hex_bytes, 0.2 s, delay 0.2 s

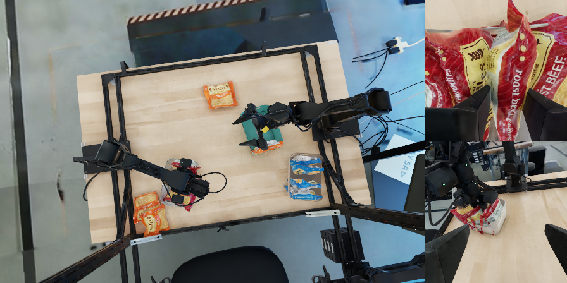R 99 1196 208, -88 37 -29, -24 18 95, 79. L -124 1367 41, -4 100 3, -21 2 -98, 28. Camera 1448, 0 99 15, 100 0 0

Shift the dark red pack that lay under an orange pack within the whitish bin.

8008008008008008000037FF8267FA7A27F17D0FFF
